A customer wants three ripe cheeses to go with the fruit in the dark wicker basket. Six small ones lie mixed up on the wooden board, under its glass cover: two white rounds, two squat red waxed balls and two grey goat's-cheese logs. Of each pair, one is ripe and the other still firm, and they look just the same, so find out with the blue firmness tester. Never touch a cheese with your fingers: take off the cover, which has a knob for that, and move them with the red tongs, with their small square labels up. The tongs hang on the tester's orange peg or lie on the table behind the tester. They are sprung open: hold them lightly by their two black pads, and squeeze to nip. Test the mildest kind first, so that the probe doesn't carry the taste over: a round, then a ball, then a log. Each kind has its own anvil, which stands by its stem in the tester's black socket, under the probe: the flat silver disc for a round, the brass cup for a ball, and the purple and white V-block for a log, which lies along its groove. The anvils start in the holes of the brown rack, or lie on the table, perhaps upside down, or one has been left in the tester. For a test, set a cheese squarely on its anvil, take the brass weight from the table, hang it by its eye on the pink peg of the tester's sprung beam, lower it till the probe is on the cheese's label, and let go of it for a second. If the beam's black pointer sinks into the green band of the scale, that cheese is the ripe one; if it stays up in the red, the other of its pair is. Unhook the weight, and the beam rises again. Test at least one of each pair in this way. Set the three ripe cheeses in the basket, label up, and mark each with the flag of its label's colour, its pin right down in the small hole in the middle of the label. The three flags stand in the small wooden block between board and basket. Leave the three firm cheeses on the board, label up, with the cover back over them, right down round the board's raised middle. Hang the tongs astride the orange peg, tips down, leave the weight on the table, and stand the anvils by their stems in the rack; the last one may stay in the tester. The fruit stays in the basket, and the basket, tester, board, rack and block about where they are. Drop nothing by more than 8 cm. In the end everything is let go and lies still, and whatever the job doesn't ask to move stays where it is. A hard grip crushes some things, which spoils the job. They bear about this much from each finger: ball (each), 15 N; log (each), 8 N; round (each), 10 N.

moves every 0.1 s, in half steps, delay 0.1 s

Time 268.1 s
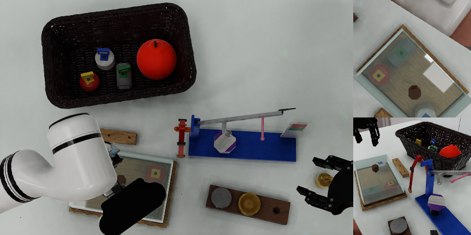C573 R556718286435564540552500585051e579636284 L466724289492599512419500442048e428663265

done
